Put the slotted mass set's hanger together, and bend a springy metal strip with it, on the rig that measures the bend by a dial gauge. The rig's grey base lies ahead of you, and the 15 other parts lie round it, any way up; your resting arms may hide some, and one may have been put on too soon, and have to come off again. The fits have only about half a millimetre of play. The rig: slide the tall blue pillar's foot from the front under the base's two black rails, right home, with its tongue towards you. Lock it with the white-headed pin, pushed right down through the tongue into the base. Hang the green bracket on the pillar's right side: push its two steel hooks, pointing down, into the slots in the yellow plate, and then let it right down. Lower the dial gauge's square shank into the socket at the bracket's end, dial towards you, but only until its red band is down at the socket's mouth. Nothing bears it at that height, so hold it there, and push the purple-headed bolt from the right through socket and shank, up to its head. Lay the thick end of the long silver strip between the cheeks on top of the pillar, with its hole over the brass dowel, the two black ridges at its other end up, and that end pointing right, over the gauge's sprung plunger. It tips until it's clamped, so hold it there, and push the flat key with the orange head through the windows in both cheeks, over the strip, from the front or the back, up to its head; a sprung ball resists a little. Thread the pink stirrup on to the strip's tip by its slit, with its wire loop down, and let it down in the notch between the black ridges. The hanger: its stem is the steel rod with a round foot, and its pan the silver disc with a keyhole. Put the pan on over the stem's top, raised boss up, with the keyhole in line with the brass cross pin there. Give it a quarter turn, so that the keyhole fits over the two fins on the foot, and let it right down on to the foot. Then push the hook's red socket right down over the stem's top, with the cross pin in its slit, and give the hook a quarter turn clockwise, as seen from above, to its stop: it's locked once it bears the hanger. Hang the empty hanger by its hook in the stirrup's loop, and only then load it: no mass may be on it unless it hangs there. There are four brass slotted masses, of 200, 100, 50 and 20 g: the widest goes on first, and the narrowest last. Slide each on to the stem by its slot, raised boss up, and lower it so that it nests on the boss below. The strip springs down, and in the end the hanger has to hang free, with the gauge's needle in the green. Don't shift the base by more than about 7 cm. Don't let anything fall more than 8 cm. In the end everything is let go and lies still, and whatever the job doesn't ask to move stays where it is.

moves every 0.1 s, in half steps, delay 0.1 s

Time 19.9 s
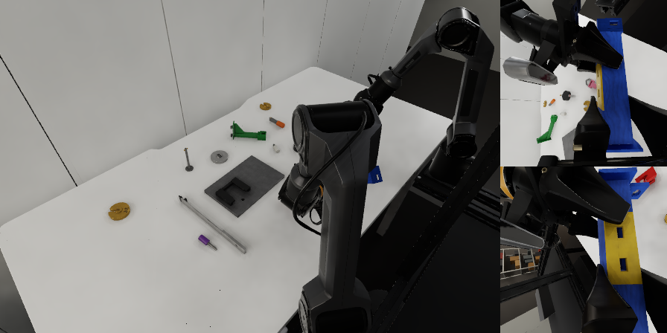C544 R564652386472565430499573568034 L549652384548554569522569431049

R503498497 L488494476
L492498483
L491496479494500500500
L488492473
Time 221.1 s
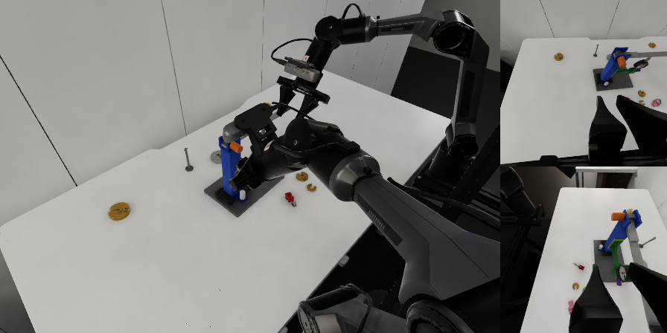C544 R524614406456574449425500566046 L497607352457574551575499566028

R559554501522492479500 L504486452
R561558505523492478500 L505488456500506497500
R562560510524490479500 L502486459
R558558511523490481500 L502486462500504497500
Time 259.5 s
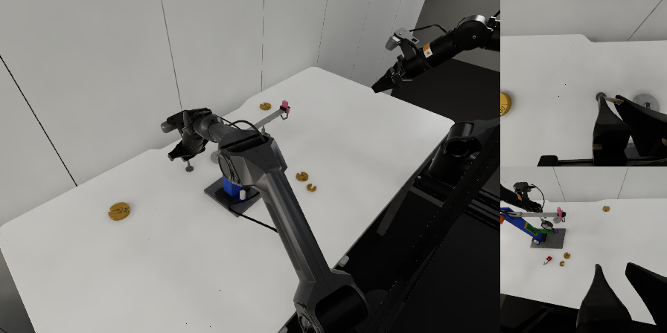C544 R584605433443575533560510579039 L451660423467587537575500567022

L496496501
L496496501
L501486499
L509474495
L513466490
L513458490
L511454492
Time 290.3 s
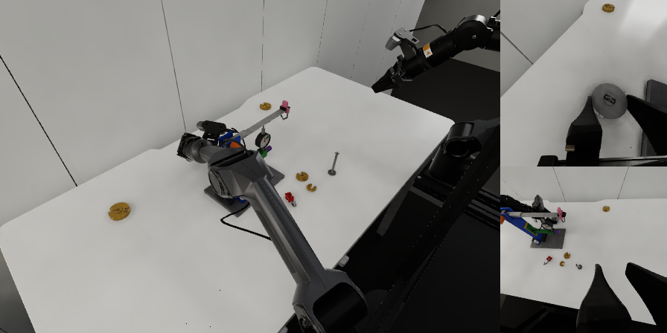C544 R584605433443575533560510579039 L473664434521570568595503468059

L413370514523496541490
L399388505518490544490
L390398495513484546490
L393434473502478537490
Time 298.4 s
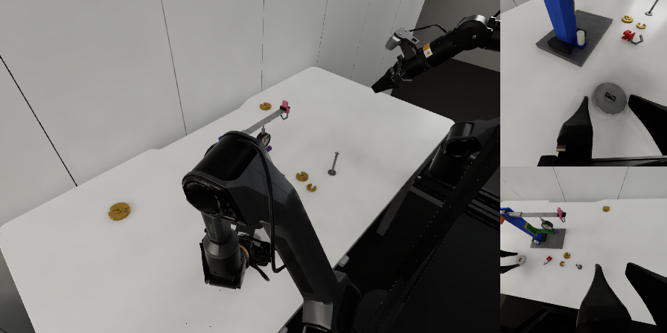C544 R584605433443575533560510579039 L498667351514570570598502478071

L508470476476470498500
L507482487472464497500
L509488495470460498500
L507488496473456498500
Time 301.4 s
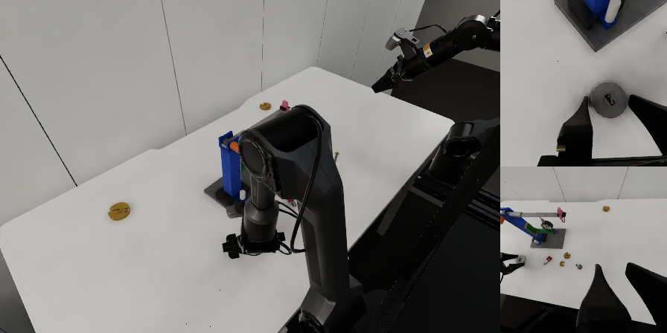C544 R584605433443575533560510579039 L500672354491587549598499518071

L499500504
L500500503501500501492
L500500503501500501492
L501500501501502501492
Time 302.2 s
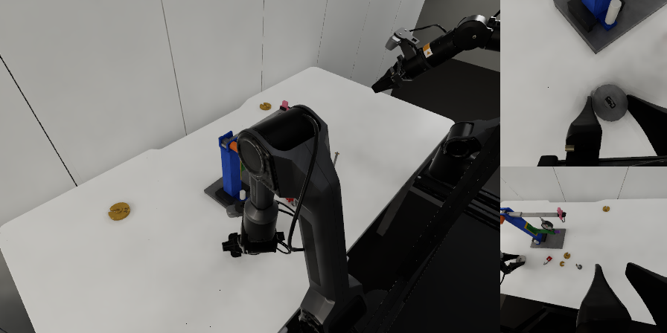C544 R584605433443575533560510579039 L499673354491586550598500518059

L501500499500500500492
L501500499499500499460
L501502499499500499460
L501502499500500500460
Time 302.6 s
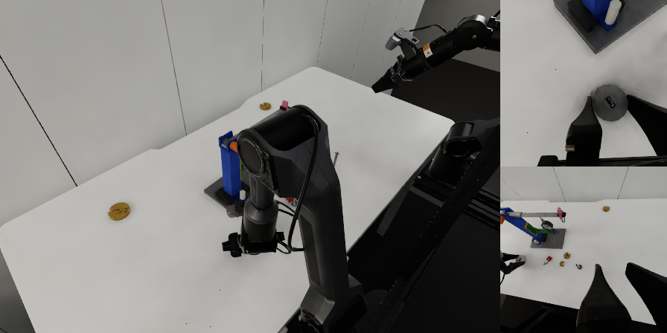C544 R584605433443575533560510579039 L499673355491586550598500518059

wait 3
L502480493
L503458486
L503436489
L501426496500498503490
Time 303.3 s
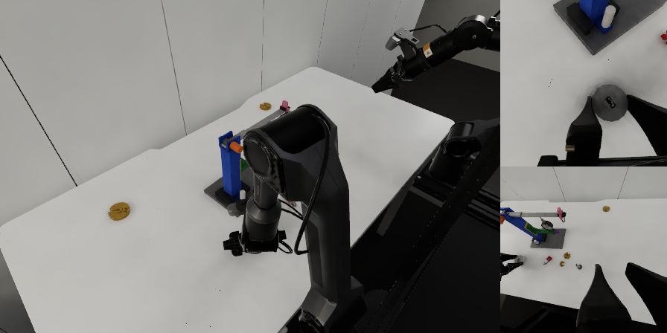C544 R584605433443575533560510579039 L501668354492586551599500517059

L505414523508490509490
L508402548517486512490
L521394565522484509490
L530390568528480503490
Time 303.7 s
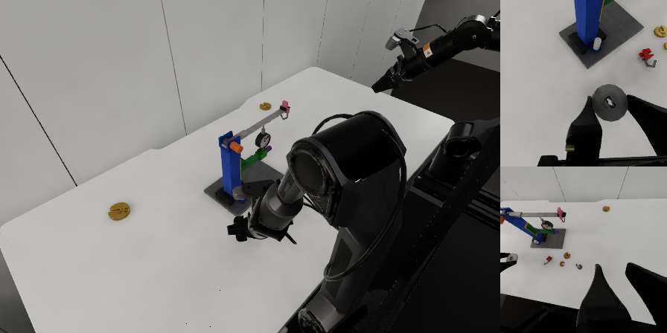C544 R584605433443575533560510579039 L504654359486582555598503520059

L544390563527480496490
L553392558527482491490
L560402562522482485490
L562412570516484482490
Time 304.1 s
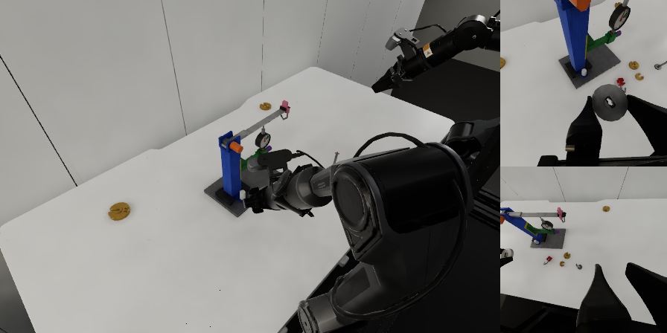C544 R584605433443575533560510579039 L513638370484575564596497528059

L554438576505484485490
L545458579497484489490
L537478573492486491490
L535492569489486494490
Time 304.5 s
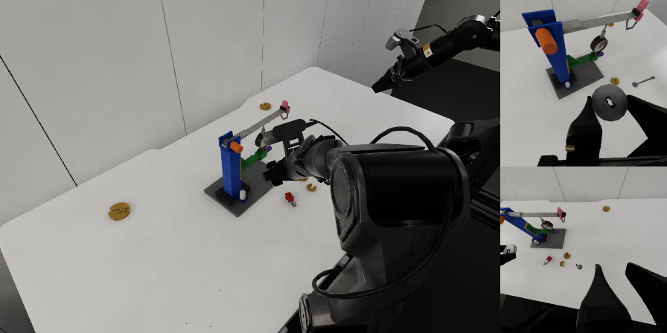C544 R584605433443575533560510579039 L522631383485576564593490534059

L537498570487488496490
L537502567487486496490
L541506566487486498490
L547508563489486500490
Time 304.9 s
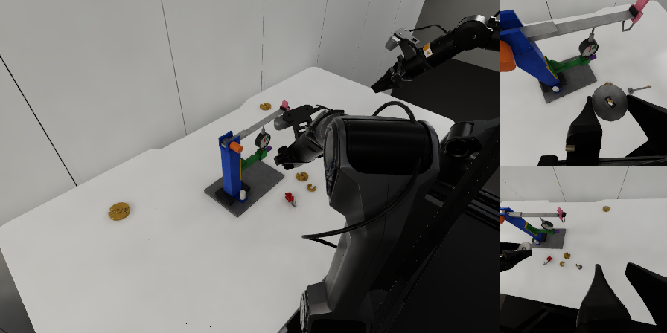C544 R584605433443575533560510579039 L529633395483581556592492539059

L547508557490486501490
L551510553491486503490
L554512551491486503490
L554512548493486504490
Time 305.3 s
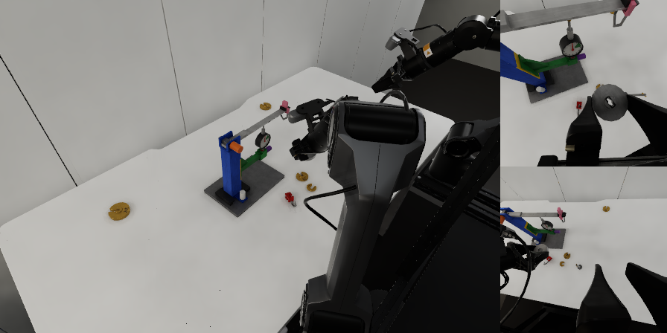C544 R584605433443575533560510579039 L539637404480584550589495545059

L556514543494486506490
L554514536494486506490
L549512531496486504490
L531504520499490504490
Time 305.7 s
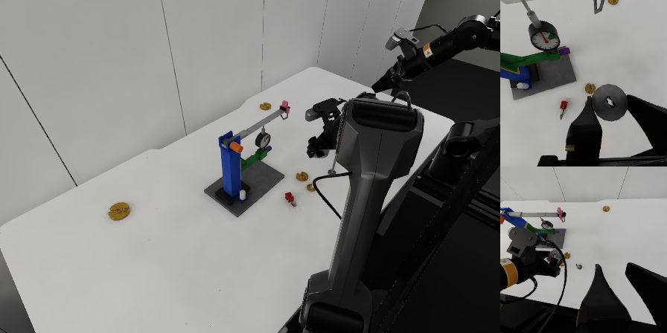C544 R584605433443575533560510579039 L550643410475586544586499551059

L522502515499490504490
L520502512499492504490
L517502512501492504490
L514500509501494504490
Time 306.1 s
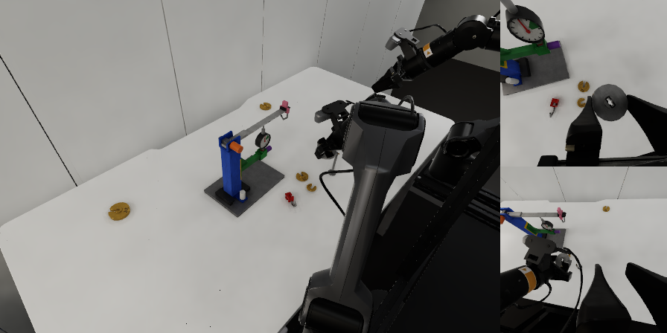C544 R584605433443575533560510579039 L555646412473587542585501553059

L505498509503494503490
L500498508
L496498507
L496496507
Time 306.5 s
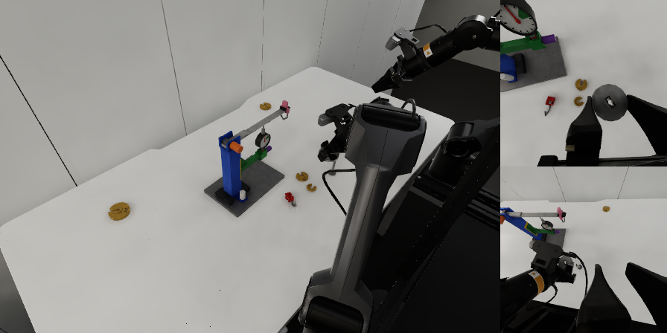C544 R584605433443575533560510579039 L556649412472587541584501555059

L496496507
L497498506
L497496506
L498492507
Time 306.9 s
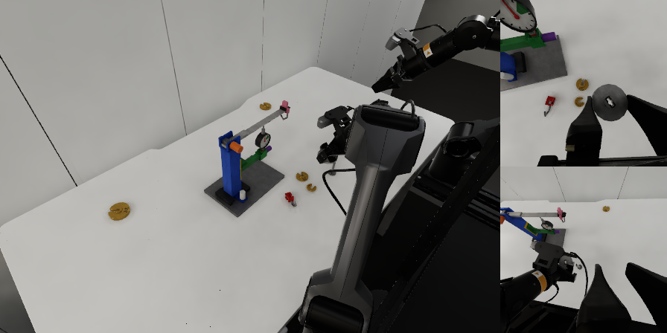C544 R584605433443575533560510579039 L556650413471587541583502555059

L497490506
L497488506
L498488507
L499488504
L499488504
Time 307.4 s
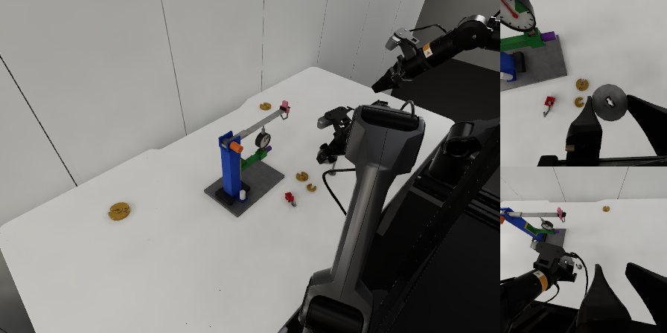C544 R584605433443575533560510579039 L556650413471586541583502555059

L499490504
L500490503
L500492503
L500492503
L500492503
L501492501
L501494501
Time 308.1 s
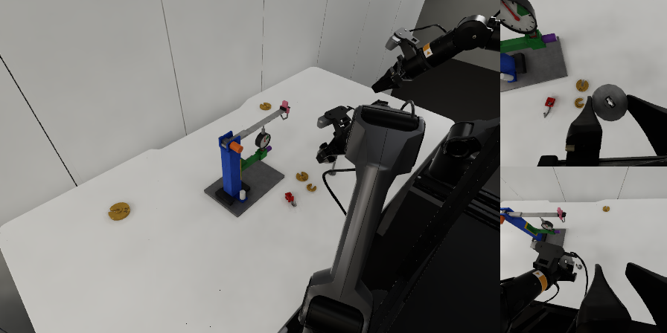C544 R584605433443575533560510579039 L556650413470586542583502555059

hold
hold
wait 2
L511500506
L522500515
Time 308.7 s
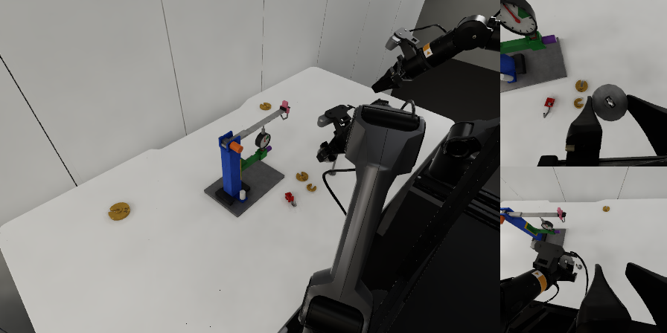C544 R584605433443575533560510579039 L556648414471586543583501555059

L529504519
L527514513494500503490
L521522505491500503490
L511522500491500503490
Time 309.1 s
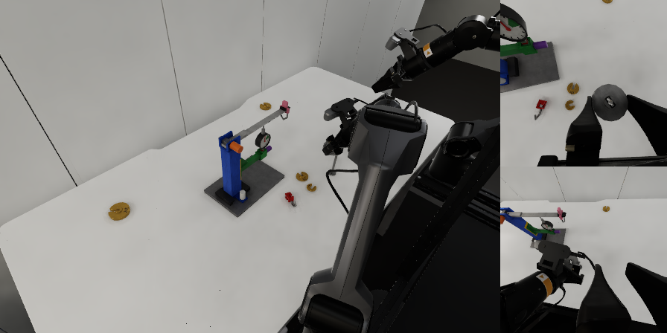C544 R584605433443575533560510579039 L561646418471585545583499556059

L510520499493500501490
L508518500493500501490
L513518502494500500490
L513518502493502501490
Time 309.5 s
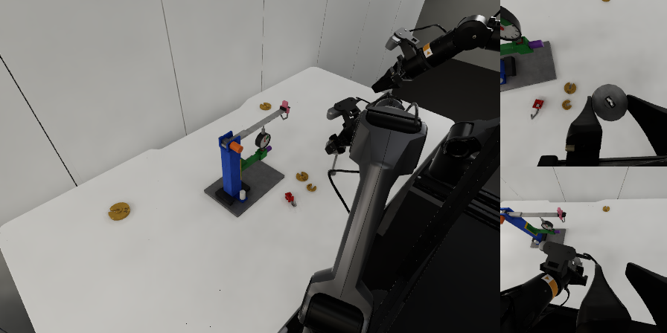C544 R584605433443575533560510579039 L563646419471585544583499556059

L513520502493502501490
L509520497494502503490
L503520494
L500520494
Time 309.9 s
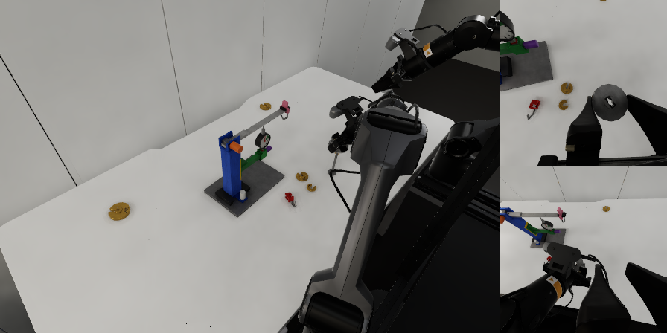C544 R584605433443575533560510579039 L565647420472585544584499555059

L497518494
L497518494
L499514496
L499510496
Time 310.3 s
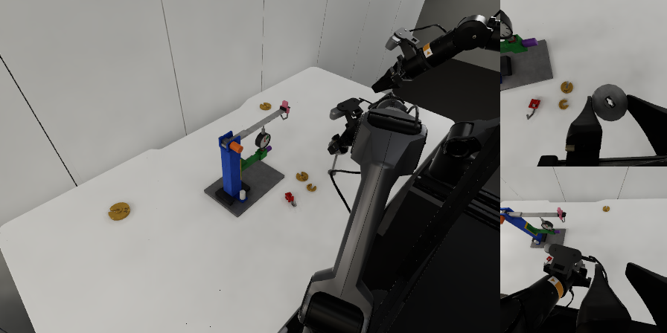C544 R584605433443575533560510579039 L565648420471586543584501555059

L500504497
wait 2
L500504500
L501506499
L501508499501498499490
L501510499
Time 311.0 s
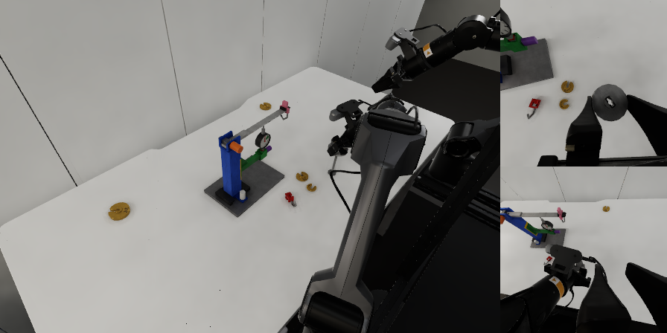C544 R584605433443575533560510579039 L565649419471586542584502555059

L501512499
L500512500
L501512501
L500510503
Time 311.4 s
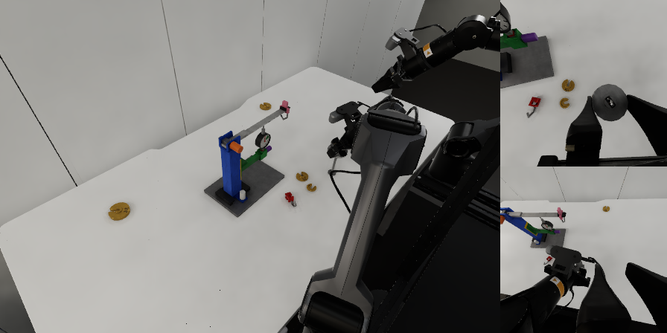C544 R584605433443575533560510579039 L564651419470586541583502556059

L501510504
L501510504
L501512504
L501514504
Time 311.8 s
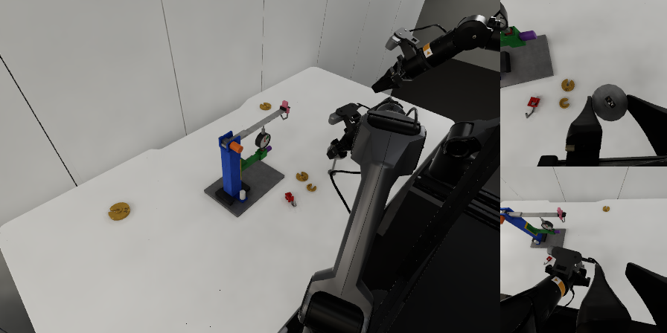C544 R584605433443575533560510579039 L564652419470586541583502556059

L501516504
L500516503
L500518503
L500518503
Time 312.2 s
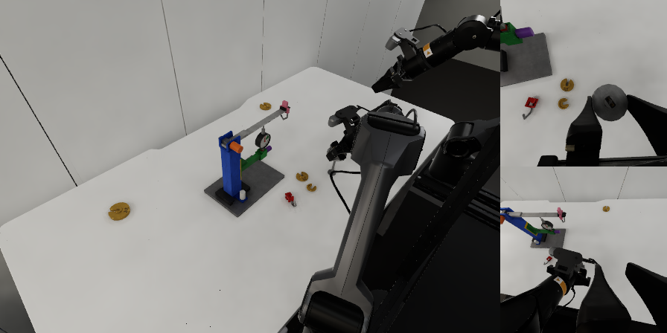C544 R584605433443575533560510579039 L564654419470586541583502556059

L500512503
L500508503
L500504503
L501502504
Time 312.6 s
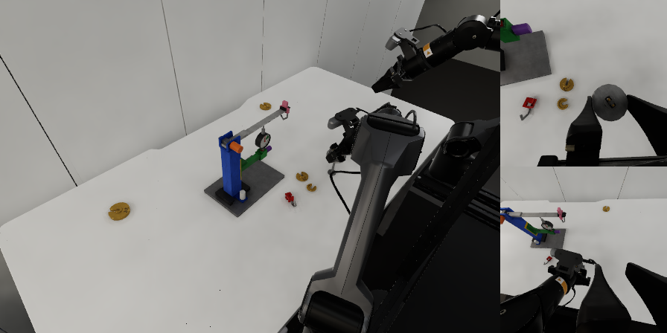C544 R584605433443575533560510579039 L564655419470586541583502556059

L500502503
L500502503
L500502503
hold
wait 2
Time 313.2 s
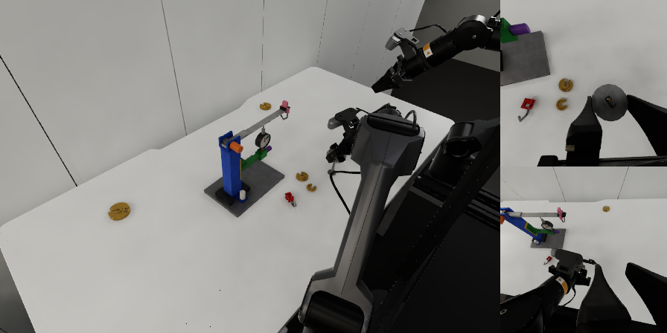C544 R584605433443575533560510579039 L565655419471586542583501555059

hold
L499504501500514500490
L497508503500528500490
L499508504500540500490
L498498507503544500490
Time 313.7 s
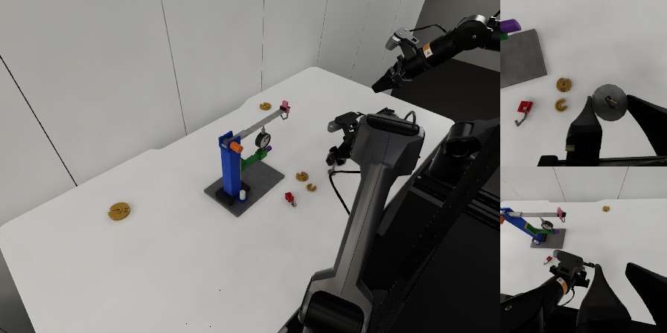C544 R584605433443575533560510579039 L565659418476587544589502545059

L500494508503544500490
L503494509504544499490
L503496509504546499490
L501498507504544499490
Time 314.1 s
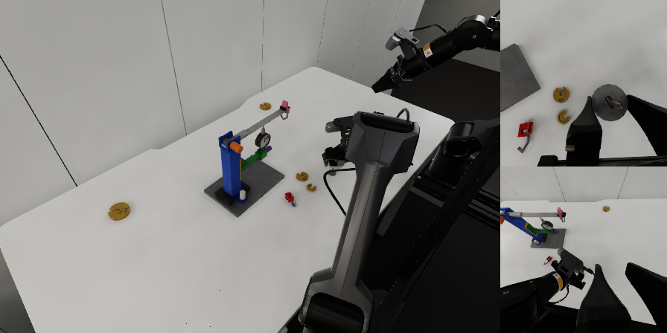C544 R584605433443575533560510579039 L565661418487587548598503521059

L501496507504544499490
L503496506504542499490
L504494507503540497490
L503494509503538497490
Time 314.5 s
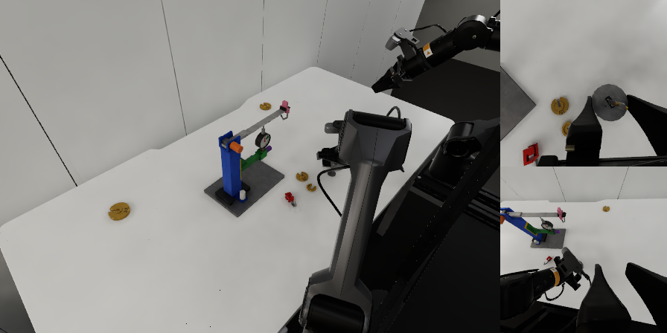C544 R584605433443575533560510579039 L565664417499587549600503496059

L503492509506534497490
L503492509506530497490
L503492509506528497490
L503490509506528497490
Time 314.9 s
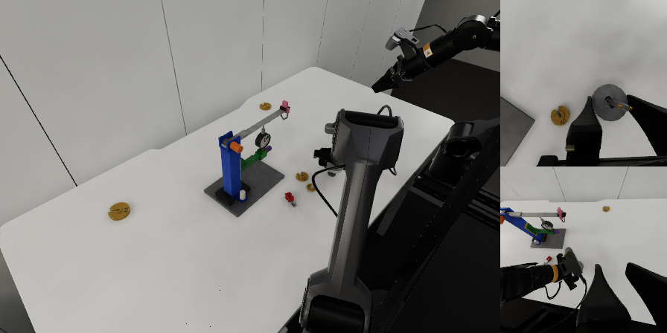C544 R584605433443575533560510579039 L565665417509587548597502477059

L503494509504528499490
L501496507503526497490
L501498507503528497490
L501502507503528497490
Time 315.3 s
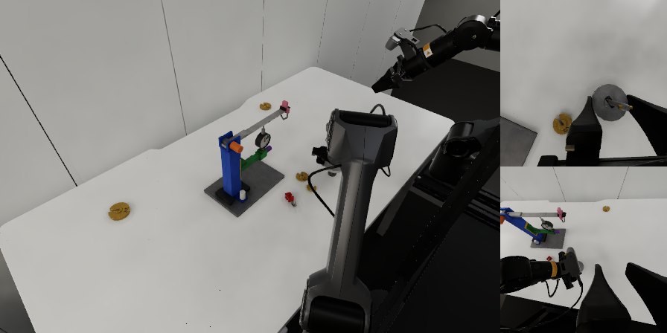C544 R584605433443575533560510579039 L565665417518586547592502462059

L501504507501532499490
L501506504501534499490
L501506504501540499490
L504506504501542499490
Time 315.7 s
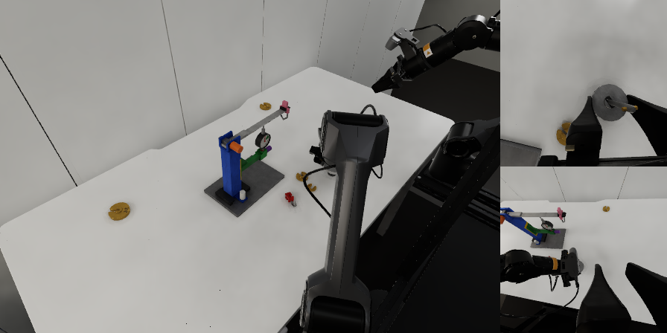C544 R584605433443575533560510579039 L565667417526586543583502445059

L504506504500544497490
L506504503500544497490
L504504501500544497490
L504504501500544497490
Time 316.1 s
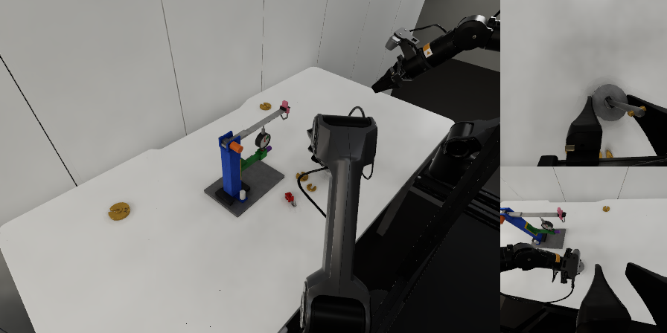C544 R584605433443575533560510579039 L565669417536587535567503425059

L504500501500530497490
L506496500499516496490
L506494500499506496490
L506492503
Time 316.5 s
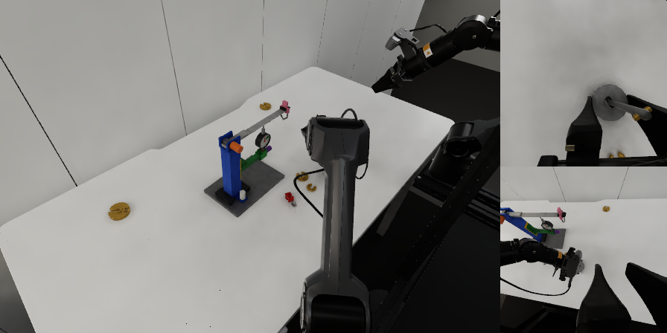C544 R584605433443575533560510579039 L565670417540587530557503418059

L504492501
L503492503
L503494503
L503496503
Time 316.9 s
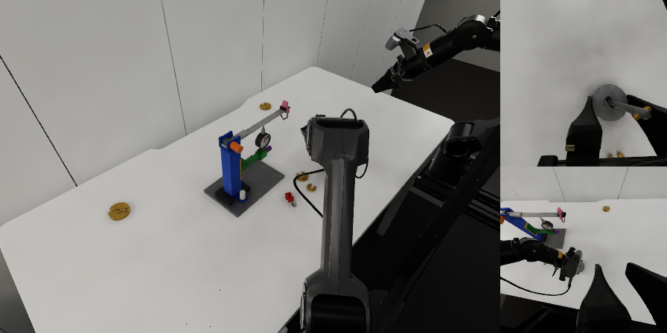C544 R584605433443575533560510579039 L565670417541586530556501417059

hold
hold
hold
hold
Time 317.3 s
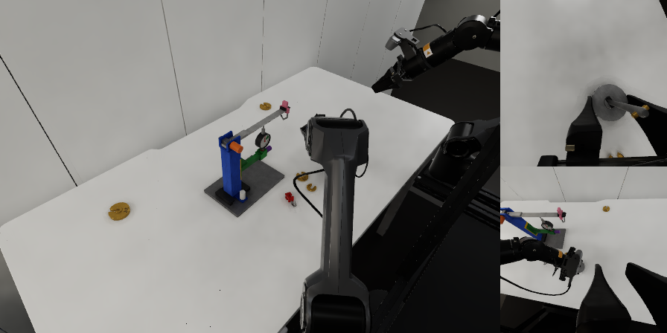C544 R584605433443575533560510579039 L565669417541586530557501418059

L497504500500506500490
L497508500500514500490
L499508501500512500490
L499508501501506501490
L499504501
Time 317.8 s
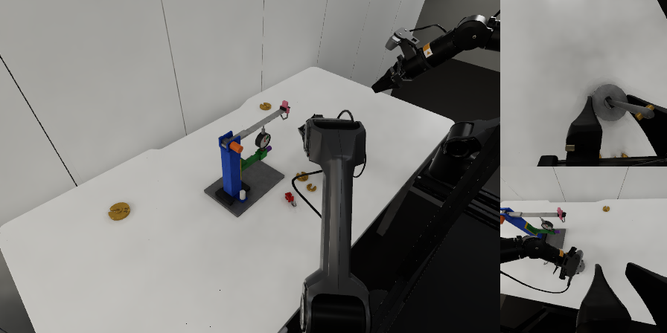C544 R584605433443575533560510579039 L565671418543586527551501414059

L499504501
L499506501
L499506501
L499506501
L499506501
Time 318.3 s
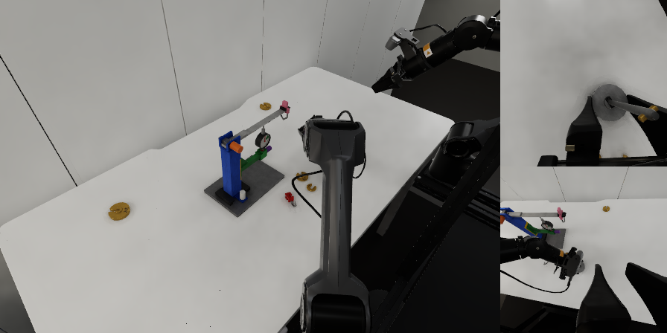C544 R584605433443575533560510579039 L565671417543586527551501414059

L499506501
L499506501
L499510501
L499514501
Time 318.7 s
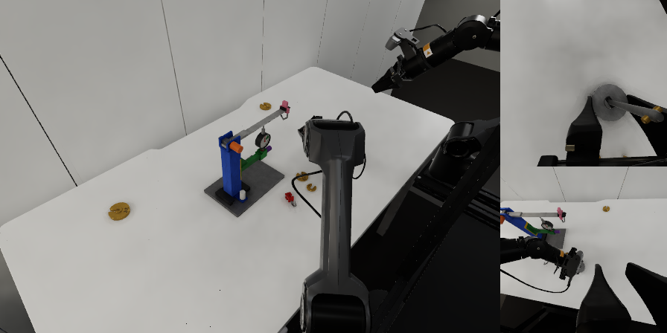C544 R584605433443575533560510579039 L565672417544586526551501414059

L497512503
L497508503
L497504503
L497504503
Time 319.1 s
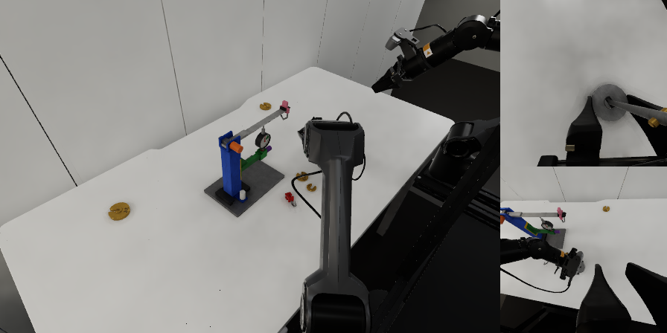C544 R584605433443575533560510579039 L565673417544586526551500414059

L497504503
L497504503
L497504503
L499504501
L497504500
L497504500
